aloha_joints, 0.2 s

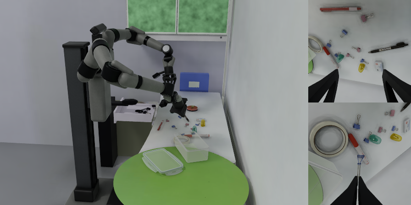R joints -58 57 -64 -93 -35 -34 -31, 478 -148 155, 27 45 -85, 33 79 52, 1. L joints -73 67 -72 -102 -63 -57 -15, 395 191 205, 14 -33 -93, 21 93 -30, 60. Camera 472 -1758 815, -9 94 -34, 100 9 0
[-1.265, 1.163, -1.249, -1.787, -1.097, -0.994, -0.260, 0.66, -1.018, 0.990, -1.123, -1.628, -0.617, -0.595, -0.548, 0.02]

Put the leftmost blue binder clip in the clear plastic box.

[-1.309, 1.203, -1.285, -1.696, -0.960, -1.025, -0.414, 0.67, -1.045, 0.983, -1.129, -1.573, -0.561, -0.487, -0.701, 0.00]
